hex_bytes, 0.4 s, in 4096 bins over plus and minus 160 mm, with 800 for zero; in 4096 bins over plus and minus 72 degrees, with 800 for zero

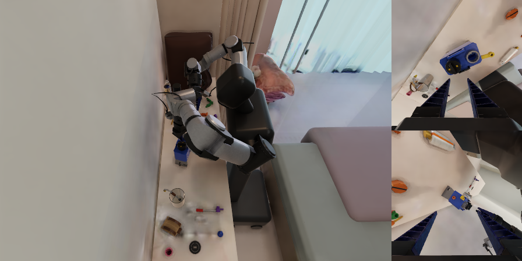R -12 937 868, 3 57 -82, 45 -74 -50, 103. L -59 898 637, 0 100 0, 68 0 73, 46. Camera 1118, 0 79 61, 100 0 0

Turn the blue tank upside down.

7D47ED99B6D976BC390008008017F98018027FA901
